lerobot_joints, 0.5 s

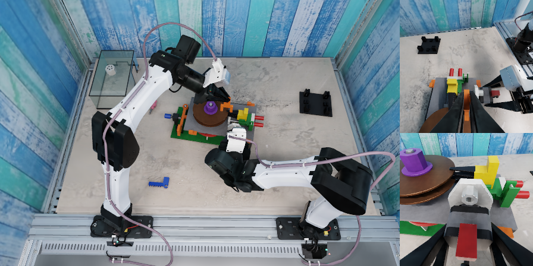R joints 64 91 41 2 60 44, 275 -66 113, 92 -7 -38, -8 -100 0, 44. L joints -29 114 114 -61 53 56, 339 -32 266, -13 -85 -52, -99 15 0, 6. Camera -177 29 949, 49 2 -87, 2 -100 -2
{"right_j1.pos": 64.4, "right_j2.pos": 91.4, "right_j3.pos": 41.0, "right_j4.pos": 2.3, "right_j5.pos": 60.1, "right_j6.pos": 43.8, "right_grip.pos": 48, "left_j1.pos": -28.8, "left_j2.pos": 114.3, "left_j3.pos": 114.3, "left_j4.pos": -61.1, "left_j5.pos": 53.2, "left_j6.pos": 56.4, "left_grip.pos": 7}

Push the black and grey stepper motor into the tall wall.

{"right_j1.pos": 62.8, "right_j2.pos": 92.5, "right_j3.pos": 41.0, "right_j4.pos": 5.3, "right_j5.pos": 59.3, "right_j6.pos": 41.3, "right_grip.pos": 0, "left_j1.pos": -28.8, "left_j2.pos": 114.3, "left_j3.pos": 114.3, "left_j4.pos": -61.1, "left_j5.pos": 53.2, "left_j6.pos": 56.4, "left_grip.pos": 0}
